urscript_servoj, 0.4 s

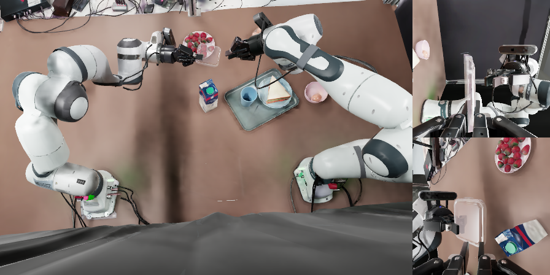R joints 13 -15 20 -133 63 141 3, 446 -124 382, 18 72 -67, -17 -65 -74, 16. L joints -18 27 -11 -110 -99 98 47, 470 -2 333, -24 -96 10, 3 9 100, 9. Camera -143 3 1304, 26 -1 -97, -6 -100 -1
servoj([0.2188, -0.2625, 0.3517, -2.3208, 1.1057, 2.4661, 0.0538]) # right
rq_move(208) # right
servoj([-0.3118, 0.4760, -0.1922, -1.9158, -1.7365, 1.7076, 0.8269]) # left
rq_move(229) # left

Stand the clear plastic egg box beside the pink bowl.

servoj([0.2144, -0.2629, 0.3512, -2.3152, 1.1041, 2.4619, 0.0548]) # right
rq_move(209) # right
rq_move(255) # left
